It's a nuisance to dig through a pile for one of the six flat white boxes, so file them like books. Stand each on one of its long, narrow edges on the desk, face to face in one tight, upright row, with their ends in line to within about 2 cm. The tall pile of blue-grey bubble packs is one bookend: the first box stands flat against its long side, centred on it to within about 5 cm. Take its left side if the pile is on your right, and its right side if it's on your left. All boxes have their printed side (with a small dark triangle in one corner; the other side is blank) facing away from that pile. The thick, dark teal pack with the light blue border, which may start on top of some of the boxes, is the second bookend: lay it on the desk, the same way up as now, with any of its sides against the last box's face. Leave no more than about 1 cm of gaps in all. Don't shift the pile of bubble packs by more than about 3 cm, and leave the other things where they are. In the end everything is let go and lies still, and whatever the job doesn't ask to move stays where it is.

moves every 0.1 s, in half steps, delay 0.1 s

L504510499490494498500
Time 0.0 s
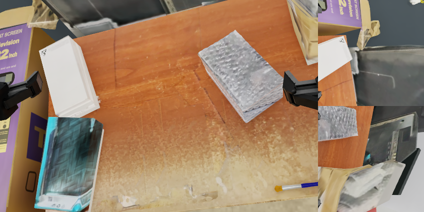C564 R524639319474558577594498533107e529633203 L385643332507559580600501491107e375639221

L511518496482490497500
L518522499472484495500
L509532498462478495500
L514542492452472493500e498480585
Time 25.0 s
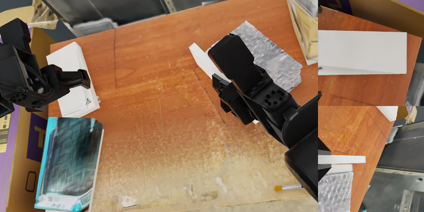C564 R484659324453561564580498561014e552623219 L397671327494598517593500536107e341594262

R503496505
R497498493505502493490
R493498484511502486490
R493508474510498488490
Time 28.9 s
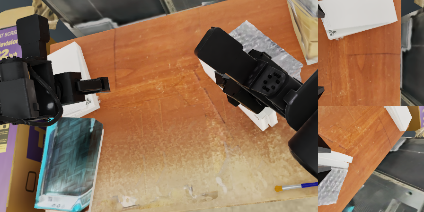C564 R488652325454569556562479576021e563612230 L418660324509592537600490500097e341591263

R535500529496458469494 L591510458524548492491
R534502527494458468500 L591510460526548493493
R535500531495458471500 L589512458524548492490e519534497
R533500529493458470500 L590512456523548494493e521536498
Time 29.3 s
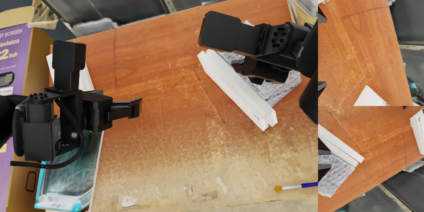C564 R494653329456581537528473592014e570597245 L437661317530582549592489463086e343595264

R535502529494460468500 L591508460524548492491
R531500530495458471500 L591508460524548492494
R531500528493458472494 L593520473523544494492
R531500528493460472494 L601530483522540494494
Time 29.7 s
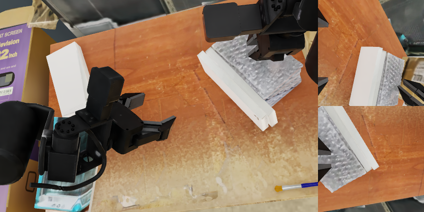C564 R502654334468593517487478597011e568592255 L459663310554569549570496428075e351601266

R529500530495460473500 L590540509513524496495
R529500530495458473500 L578550527504512499500e574542518
R529500530493458470500 L560544536e565538510
R531500530493460470500 L547536531
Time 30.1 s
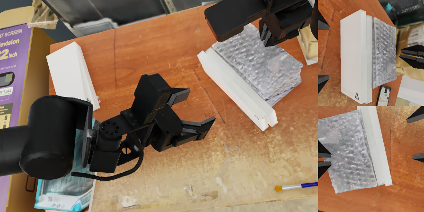C564 R508655338483598506457487589006e564592263 L474670313561564546560500420071e361606270

R523514527494466477494 L525518519
R522530523496472481494 L509506506
R510544512498486489500
R503550507
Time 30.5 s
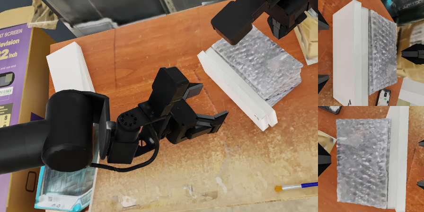C564 R513659342499600500437499577000e558593270 L479673317561564546560500420071e367609271

R500550500
R501548496
R498528498
R498510498
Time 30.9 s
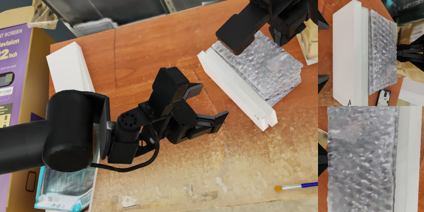C564 R514669343499600500436500577000e556596271 L479673317561564546560500420071e367609271

hold
hold
R500512502 L504502503
R502524502 L509504508
R500538500 L516506511
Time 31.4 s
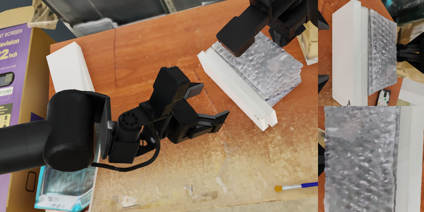C564 R514671343499600500436499577000e556597271 L479674317561564546560500420071e368609272

R500546500 L518506514
R500546498 L518506514
R503540496 L516506513
R502526498 L513504509
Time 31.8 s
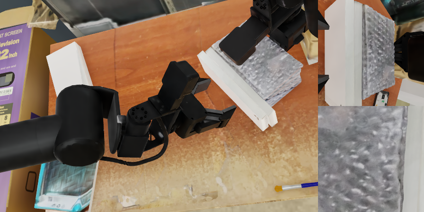C564 R513679343499600500436499577000e553599272 L483675320561564546560500420071e372610273

R502516498498500502500 L507502505
R496508497497500504500 L503502505
R495504493495500505500
R491502492495500507500
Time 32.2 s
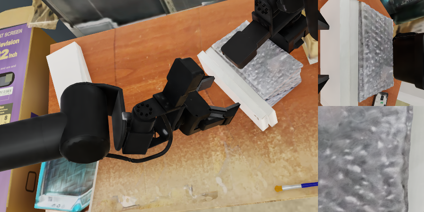C564 R513682343497600499436499577000e552600272 L484675321561564546560500420071e374610273

R489500494495500507500
R487500491495502507500 L494500497
R483498491495502507500 L491500494500502500500
R482500488495504505500 L485500491500504500500
